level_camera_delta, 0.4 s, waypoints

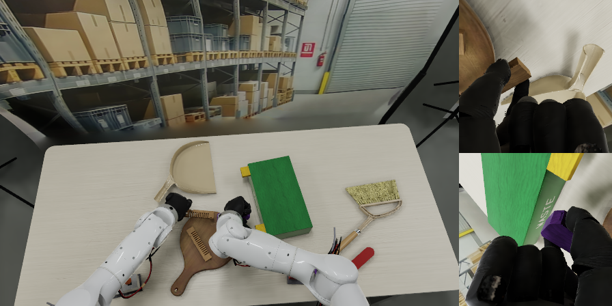R 39 1252 443, 17 99 1, -6 2 -100, 27, tips 13 -117 203, 15 -156 197, -3 -123 128, 10 -123 116, 29 -121 107. L -196 1297 471, 19 98 -6, 8 5 100, 23, tips 0 129 219, -3 158 202, -14 122 126, 0 125 114, 14 123 106. Camera 1369, -1 87 49, 100 1 0

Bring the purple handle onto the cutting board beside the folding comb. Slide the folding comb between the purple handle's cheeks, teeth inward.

R497500508500501496473t500500500i500500500 L496498502501496498477t500500500i500500500
